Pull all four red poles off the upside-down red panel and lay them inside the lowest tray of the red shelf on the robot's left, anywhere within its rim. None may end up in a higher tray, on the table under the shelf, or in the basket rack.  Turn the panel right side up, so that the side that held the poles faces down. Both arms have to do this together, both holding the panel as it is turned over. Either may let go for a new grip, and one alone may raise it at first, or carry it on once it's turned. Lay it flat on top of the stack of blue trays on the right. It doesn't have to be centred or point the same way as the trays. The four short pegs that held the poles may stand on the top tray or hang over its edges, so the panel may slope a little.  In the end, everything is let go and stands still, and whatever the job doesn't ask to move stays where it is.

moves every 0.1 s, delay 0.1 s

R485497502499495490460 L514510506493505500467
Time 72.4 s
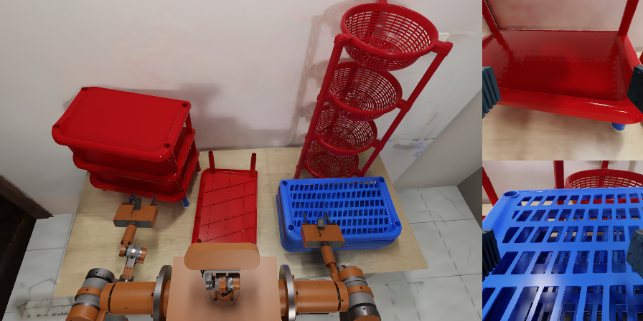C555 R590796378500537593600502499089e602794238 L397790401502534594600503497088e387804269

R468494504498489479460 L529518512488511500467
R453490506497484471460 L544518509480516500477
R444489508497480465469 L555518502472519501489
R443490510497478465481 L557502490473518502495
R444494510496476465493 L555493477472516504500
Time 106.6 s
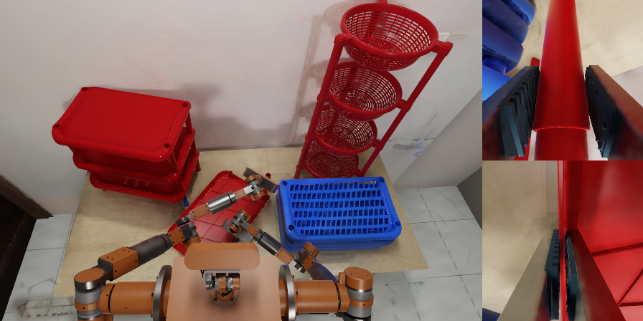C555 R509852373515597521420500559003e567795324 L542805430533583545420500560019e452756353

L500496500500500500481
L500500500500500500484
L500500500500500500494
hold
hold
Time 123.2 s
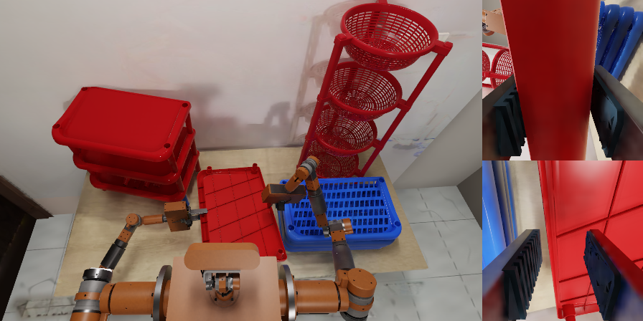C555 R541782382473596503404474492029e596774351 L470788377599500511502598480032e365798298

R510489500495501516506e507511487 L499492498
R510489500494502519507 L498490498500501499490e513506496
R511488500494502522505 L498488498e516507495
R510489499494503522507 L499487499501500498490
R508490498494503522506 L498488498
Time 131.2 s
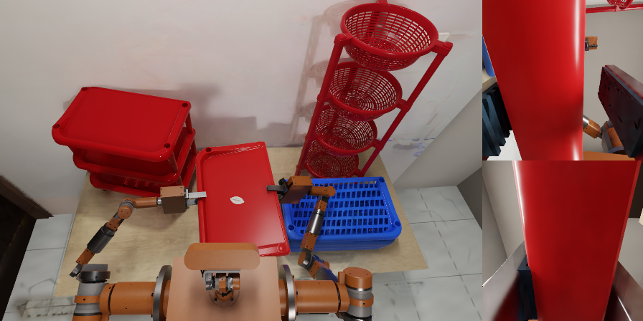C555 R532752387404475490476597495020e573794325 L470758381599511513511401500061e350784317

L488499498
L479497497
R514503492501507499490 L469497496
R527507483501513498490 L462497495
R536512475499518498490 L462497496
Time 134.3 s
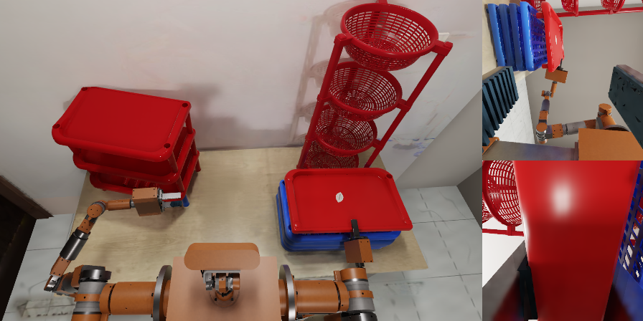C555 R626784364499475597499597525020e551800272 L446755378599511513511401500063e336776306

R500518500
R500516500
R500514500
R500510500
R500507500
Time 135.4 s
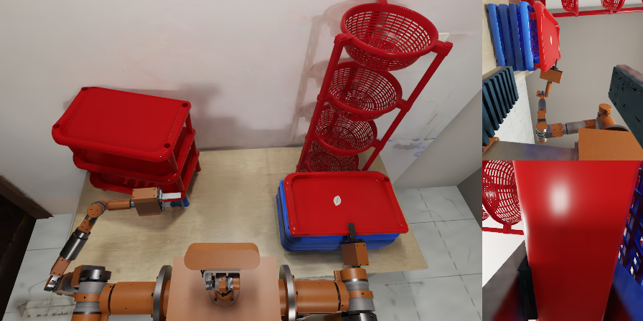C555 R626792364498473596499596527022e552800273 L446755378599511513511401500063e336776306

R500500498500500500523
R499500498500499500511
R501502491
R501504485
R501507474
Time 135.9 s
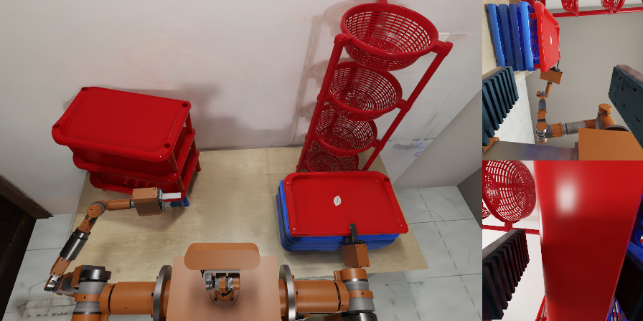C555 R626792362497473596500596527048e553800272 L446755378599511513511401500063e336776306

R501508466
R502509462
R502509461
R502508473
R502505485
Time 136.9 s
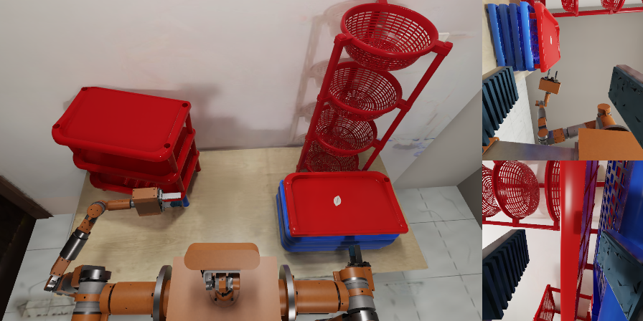C555 R626796341497473596500596527048e553798261 L446755378599511513511401500063e336776306

hold
hold
hold
hold
hold
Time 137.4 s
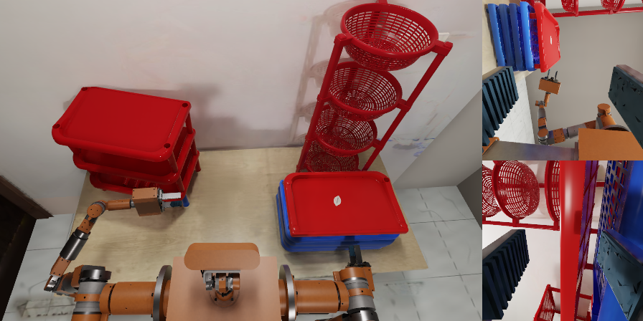C555 R626797341497473596500596527048e553798261 L446755378599511513511401500063e336776306

hold
hold
hold
hold
hold
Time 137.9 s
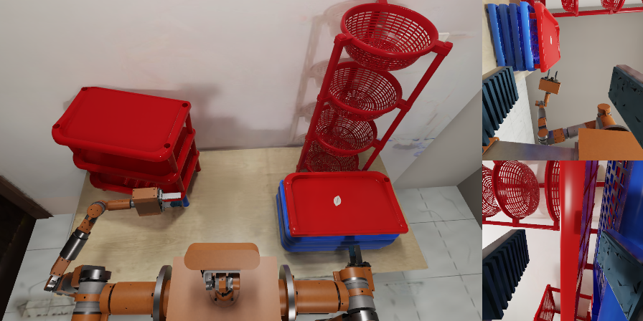C555 R626797341497473596500596527048e553798261 L446755378599511513511401500063e336776306

done
